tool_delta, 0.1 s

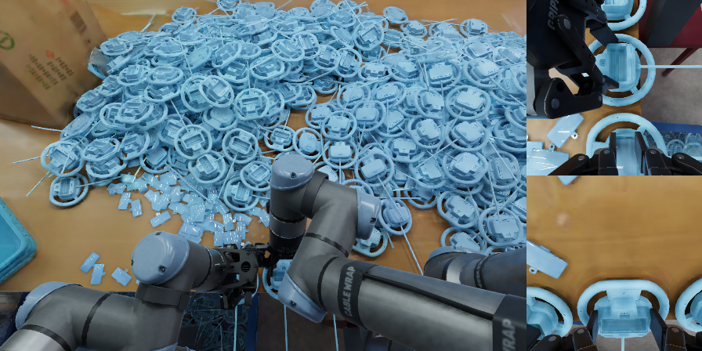R 50 718 97, 0 90 -43, 100 0 0, 57. L -46 706 78, 35 94 0, 1 0 -100, 23. Camera 750, 0 89 45, 100 0 0

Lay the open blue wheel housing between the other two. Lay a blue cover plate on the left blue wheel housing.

R500500500500500500465 L500500500500500500481
